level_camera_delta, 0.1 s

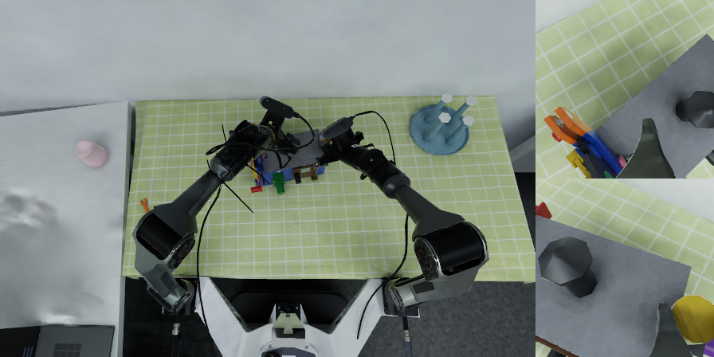R 118 863 412, -39 69 61, 84 0 54, 30. L -11 800 397, 28 86 43, 86 -3 -50, 47. Camera 999, -5 94 33, 100 6 0

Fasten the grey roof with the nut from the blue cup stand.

R501500500500510500497 L500500500500500500501
